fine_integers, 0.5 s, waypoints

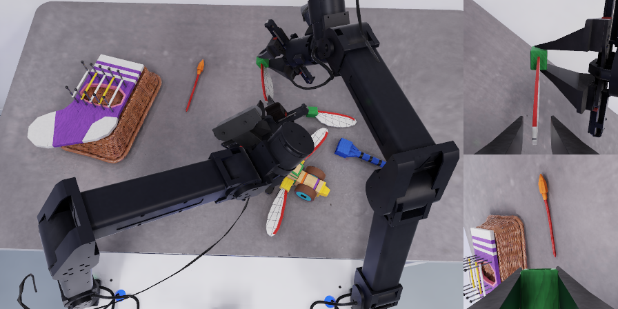R 489 -75 200, 36 64 -67, -28 -62 -74, 24. L 360 -74 224, 95 -4 -32, 17 -79 59, 18. Camera -12 -14 824, 39 1 -92, 3 -100 0
48874,-7464,19981,-22709,5198,-2908,2359,36009,-7444,22404,21528,7139,15199,1828

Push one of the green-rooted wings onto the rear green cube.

48888,-7493,19981,-22711,5211,-2909,867,41334,-7523,20720,21331,6929,15066,1690
